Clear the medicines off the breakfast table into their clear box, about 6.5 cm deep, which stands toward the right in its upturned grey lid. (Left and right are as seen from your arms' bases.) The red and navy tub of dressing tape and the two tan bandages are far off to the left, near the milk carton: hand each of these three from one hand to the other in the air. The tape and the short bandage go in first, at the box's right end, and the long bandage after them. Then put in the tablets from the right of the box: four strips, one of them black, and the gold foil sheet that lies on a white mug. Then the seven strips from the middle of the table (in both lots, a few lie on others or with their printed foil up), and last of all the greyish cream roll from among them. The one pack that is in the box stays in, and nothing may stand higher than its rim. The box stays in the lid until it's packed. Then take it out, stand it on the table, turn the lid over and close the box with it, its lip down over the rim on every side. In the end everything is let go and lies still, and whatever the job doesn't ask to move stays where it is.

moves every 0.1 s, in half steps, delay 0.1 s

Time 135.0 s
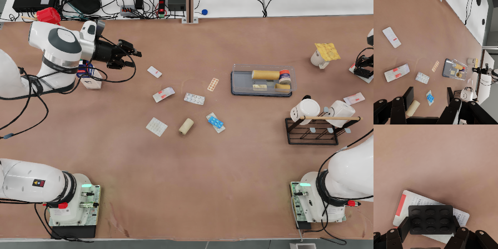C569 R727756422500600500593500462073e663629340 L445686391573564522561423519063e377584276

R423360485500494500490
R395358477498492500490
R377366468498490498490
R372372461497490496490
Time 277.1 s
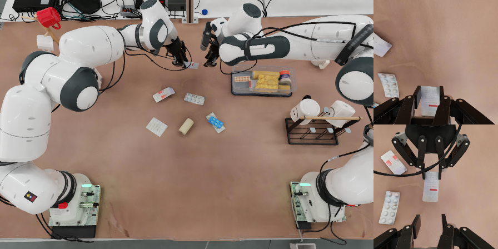C569 R516724416462592511517495598040e610611328 L491734421536593494519499598036e410628330

R465498501493500507500 L488484492
R471498500495500507500 L488490490
R475498499495500505500 L489496488
R473498499495500505500 L492500491
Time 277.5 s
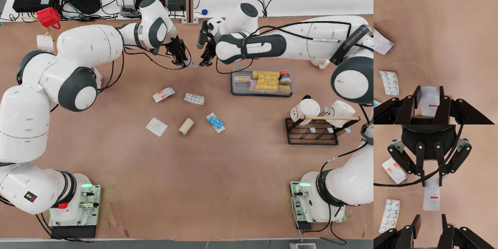C569 R512724417459591510517497598040e609614329 L491732421536593494517499599036e410627329

R477496499495500505500 L497502495
R477498499495500505500
R475498499495500505500
R475498497495500505500 L503502504
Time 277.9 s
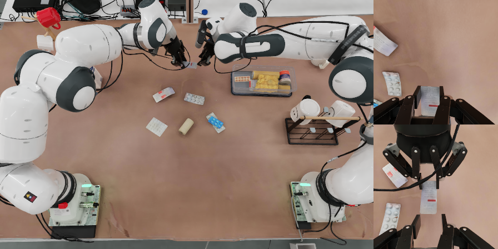C569 R509724417458590510518498598040e608615330 L490732419535593494517500599036e409625328

R479498496495500505500 L503502504
R485498497 L503502504
R489498496 L503502504
R491498496 L503502504
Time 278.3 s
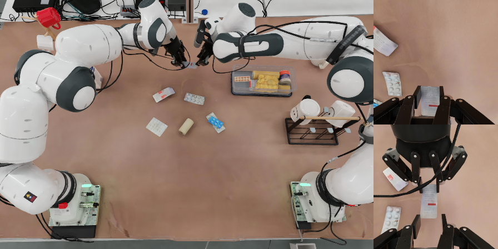C569 R507724418456589509518499598040e608616331 L490732419535594494517500599036e409625328

R493498495 L503502504
R493498495 L503502504
R495498495 L503502504
R497498496 L503502504
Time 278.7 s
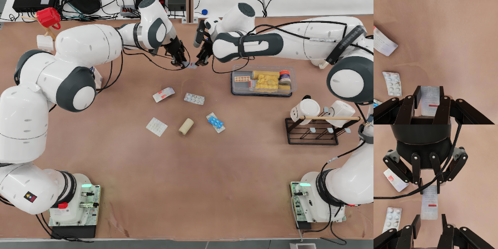C569 R506723417456589508518500598040e608617331 L490732419535594494517500599036e409625328

L503502504
L503502504
L503502504
L503502504
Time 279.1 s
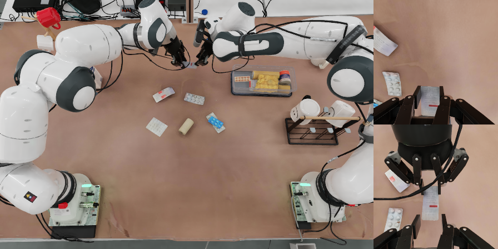C569 R506723417455589507518501598040e608617332 L490732420535593494517500599036e409625328

L503502504
hold
hold
hold
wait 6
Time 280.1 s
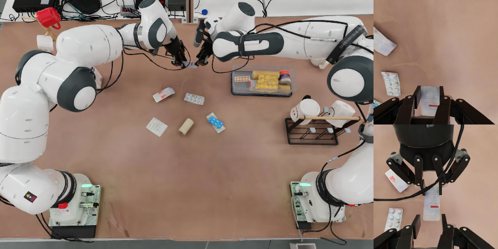C569 R506723417455589507518501598040e608617332 L490732420535593494517500599036e410626328

hold
hold
R492514500500502500518
R484524499500502500518
R484526499500504500517
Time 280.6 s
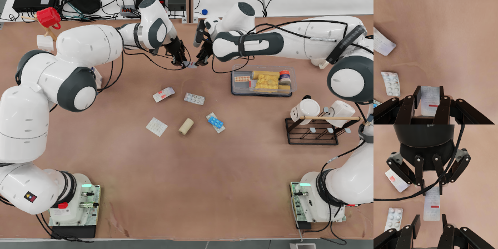C569 R506724417455589507518501598047e608617332 L490732420535593494517500599036e410626328

R478528502502504500505
R477526507504506499500
R478524511504506499500
R484518513504506499500
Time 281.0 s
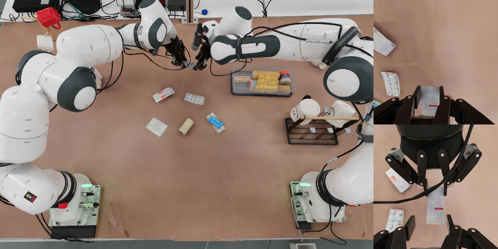C569 R504728415455589506517502599058e607619333 L490732420535593494517500599036e410626328

R487518515504508497500
R489516517504508497500
R489518517504508497500
R487520517504506497500
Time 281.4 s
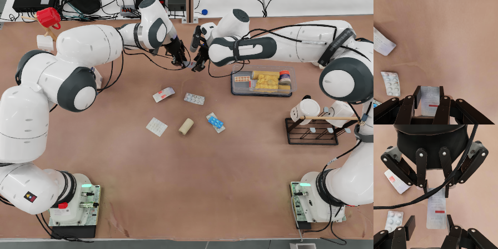C569 R502730415455589506517503598058e605621334 L490732420535593494517500599036e410626328

R489516517506506499500
R493510516506506499500
R495506515505506497500
R497504513505506497500
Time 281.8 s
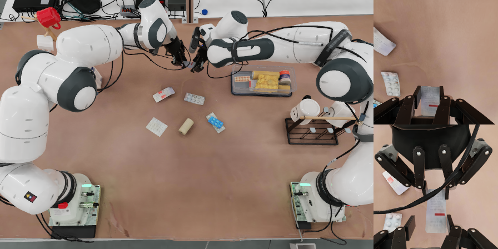C569 R501732415454589506517503598058e605623334 L490732420535593494517500599036e410626328

R498502513505506497500
R498502513505506497500
R500502510504504497500
R500502508
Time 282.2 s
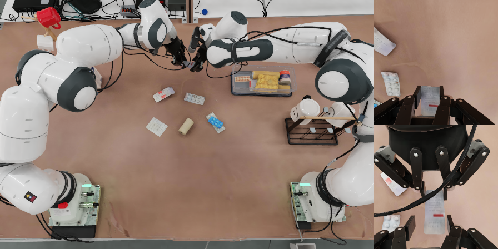C569 R501732416455589507519502598058e604623334 L490732420535593494517500599036e410626328

R501502506
R501502504
hold
hold
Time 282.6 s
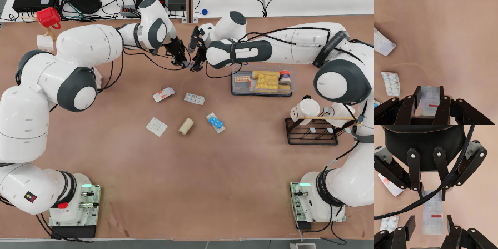C569 R501732417456589509520500598058e603623334 L490732420535593494517500599036e410626328

hold
hold
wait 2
R500498500500500500460
R500500500500500500460
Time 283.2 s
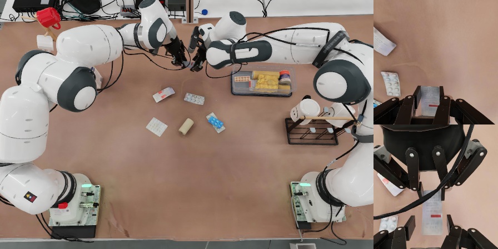C569 R501732417456589509520500598058e603623334 L490732420535593494517500599036e410626328

R500500500500500500460
R502500498500500500460
R500500498500500500464
R500500498500500500464
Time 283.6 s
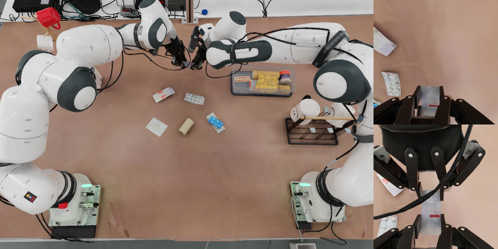C569 R501732417456589509520500598036e603623334 L490733420535593494517500599036e410626328

R500500498500500500465
hold
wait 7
L500498500500500500525
L500498500500500500525
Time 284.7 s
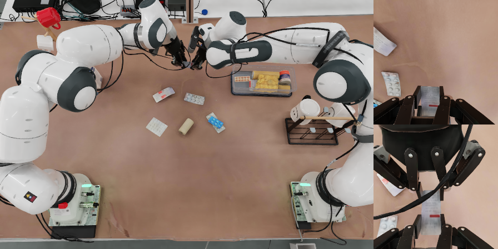C569 R501732417456589509520500598036e603623334 L490733420535593494517500599036e410626328

L500498500500500500525
L500498500500500500519
L500498500500500500506
R504500501
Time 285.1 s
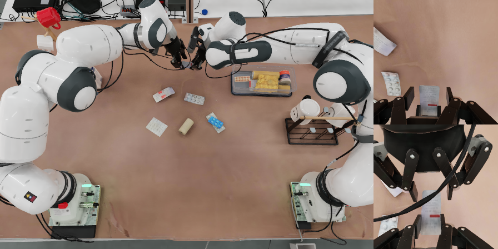C569 R500732417456589509520500598036e603623334 L490732420535593494517500599061e410626328

R504500501
R504500501
R504500501
R504500501
R504500501
R504500501
R504500499
hold
R525498493 L488472500
R547496490 L478444502
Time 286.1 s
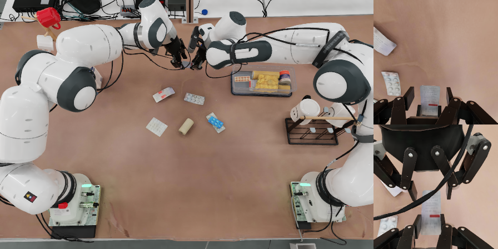C569 R501732417456589509520500598036e604623334 L490732420535593494517500599061e409625328

R566490484 L468420503502500500500
R558486482 L467430499
R569476476504492497490 L461434488505506497500
R578472472505490495490 L454442477511510492500
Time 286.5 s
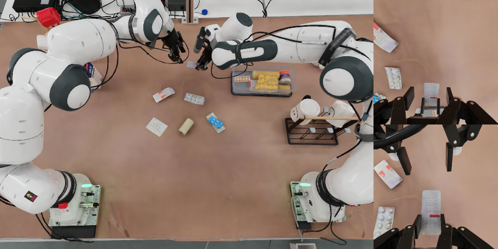C569 R508734418456589510522500598036e607621334 L489723422537593495516498599061e407622327

R590470469507488494490 L449444472516514489500
R570474471505490495490 L460460474514510489500
R574474473507490494490 L463468469516510489500
R578474474509490494490 L467474468518512486500
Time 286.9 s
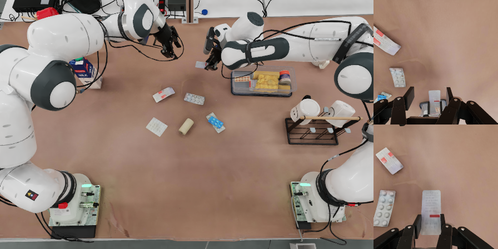C569 R520732417459591511518496598036e613614331 L483713422542591500521491597061e402613323

R589472474511488494490 L469476468521514485500
R577474476507490494490 L472482471518512488500
R581472475507490494490 L469480470520512488500
R583472477509488492490 L469476470521512485500
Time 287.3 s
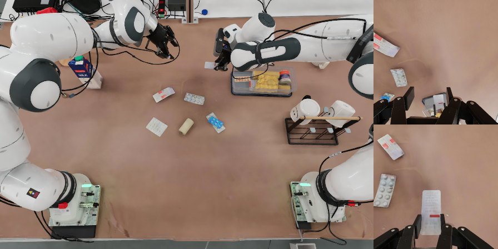C569 R531730415462591514515491599036e618609328 L479710419549587505526480594061e397606318

R591470477511488492490 L467474470523514485500
R573474479509490494490 L470480473518510488500
R577472478509490494490 L468478472520512488500
R581472477509488494490 L468474472523512485500
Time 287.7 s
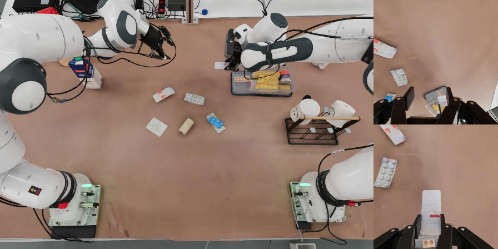C569 R543728414465592516510487599036e622604323 L476706417556582510529469590061e392602314

R583470479511488494490 L468472472525514485500
R592470479511488494490 L461468467529516484500
R596468478511490492490 L454464465533518481500
R571470479507492494490 L461470469526514487500
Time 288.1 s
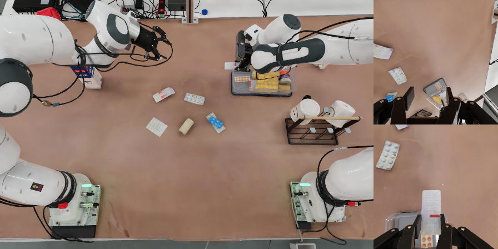C569 R556727413468593519504482598036e626599319 L473702415566574515532455583061e387598311

R563472481507492494490 L457468468527514484500
R560472482507492496490 L458464466531516481500
R554480483508492498490 L457458462536522476500
R550488486508494498490 L452454457538524476500
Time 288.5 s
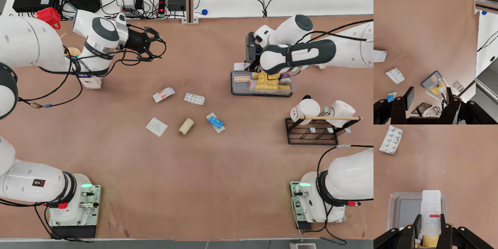C569 R567725411471593521500478598036e629596314 L467697412575563521532439572061e383594306

R538508488506496499490 L448452458538524474500
R524526489504496499490 L448450458538522474500
R511540492 L450450457538522474500
R504552497 L450452457538522474500
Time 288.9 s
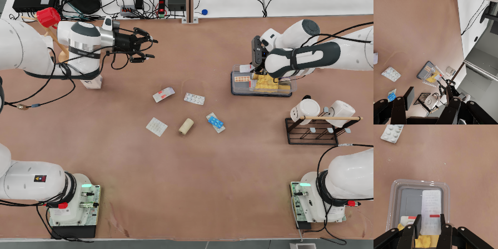C569 R573727409472593523498476597036e630595313 L461690408586547521529422555061e378591301

R501560504 L450452457538522474500
R498566511 L451452459538522474500
R496568511 L451452461539520472500
R494566511 L454452463539520472500
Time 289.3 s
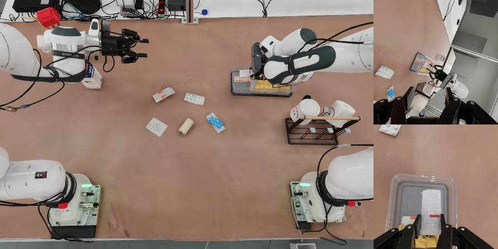C569 R574736408472593523499476597036e631598317 L454682403594530517522409535061e375590298

R493544514 L468468472527512480500
R491538518 L470472475523512483500
R492530522 L477474476521512485500
R491528524 L477476476523512483500
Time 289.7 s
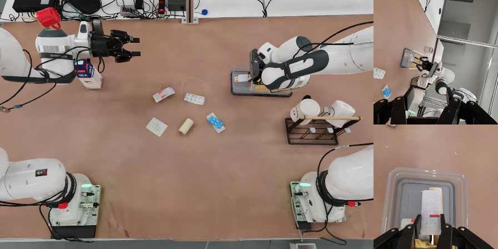C569 R574744407471593522499476597036e631602323 L448676399598515513513403519061e372590298

R491522524 L480488482516510489500
R491520524 L482496481513508491500
R491516524 L484502483511508494500
R493514524 L486502482511510494500
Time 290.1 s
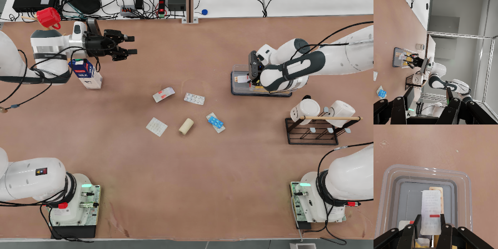C569 R573747407471593522498476597036e630604325 L446671397599507510506401509061e370590298

R493514524 L485504485511510494500
R493514524 L483506485511512494500
R493516524 L483510485509512494500
R493514524 L485512487507512494500
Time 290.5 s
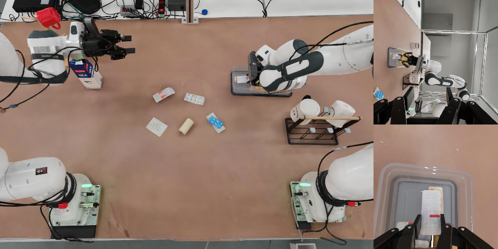C569 R573749408471593522498476597036e630605327 L444669396600502508502400503061e370590299

R492510522 L490516492504510497500
R492506522 L495518495502508500500
R494504520 L497520496500506502500
R494502520 L497520496500506502500
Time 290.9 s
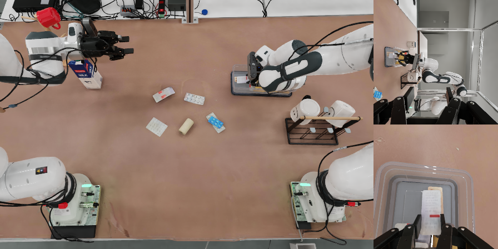C569 R573750409471593522498476597036e630606328 L443668395600499507499400500061e369590300

R494502520 L497520496500506502500
R495504517 L497520496500506502500
R496504511 L498516498500506502500
R499504504 L498510502
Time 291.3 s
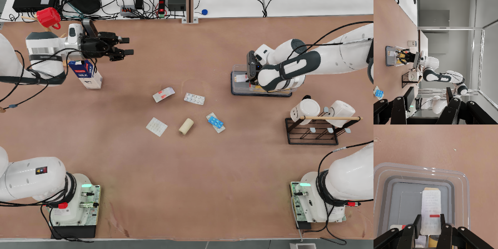C569 R572750410471593523498475597036e629607328 L443669394600500506500400500061e369590300

L501504504
R502502498
R503502495
R503502495
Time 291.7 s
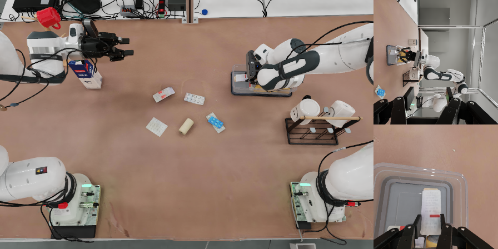C569 R572750412471593523497475597036e629607329 L442671395600500504500400500061e368591302

R503502495
R503502495
R503502495
R503500495
R503500495
R501500496
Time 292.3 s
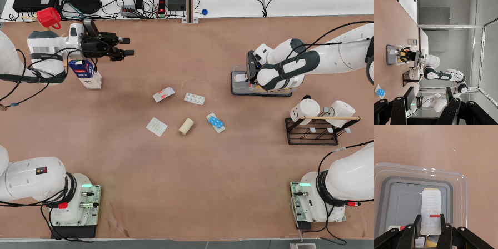C569 R572750411471593523497475597036e629607329 L443670395600500503500400500061e368591302

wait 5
R502500498500500500514
R502500500500500500509
R502498500500500500509
hold
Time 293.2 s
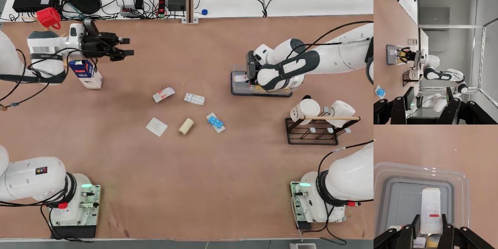C569 R572750411471593522497476597043e629607329 L443670395600500503500400500061e368591302

R498496502
R498496502
R498496502
R498496502
R498496502
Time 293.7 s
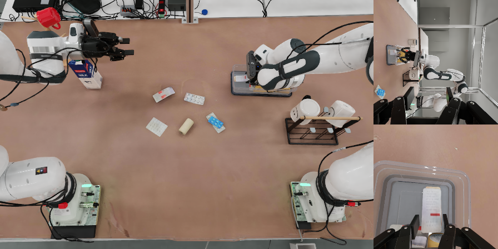C569 R573751411471593522497476597044e629607329 L443670395600500503500400500061e368591302

R498496502
R498496502
R498496502
R498496500
hold
R500460492
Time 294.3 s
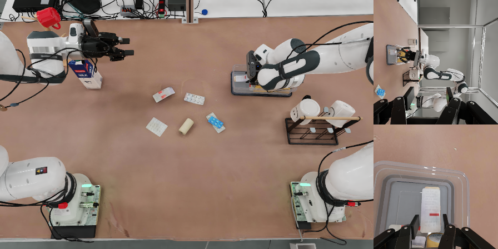C569 R573750411471593523497475597044e629607328 L443670394600500503500400500061e368591302

R503422485
R498388480
R498366472497504496500
R477388456495508495500
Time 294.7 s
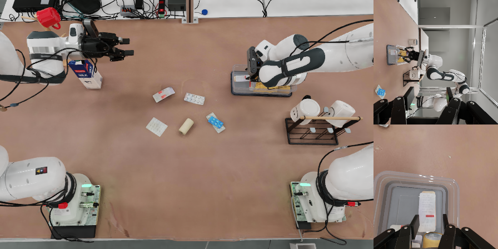C569 R571744412470592524497474596044e630604326 L442670394600500503500400500061e368591302

R456416444491512494500
R435446434489516494500
R444472444491514496500
R445480450491516494500
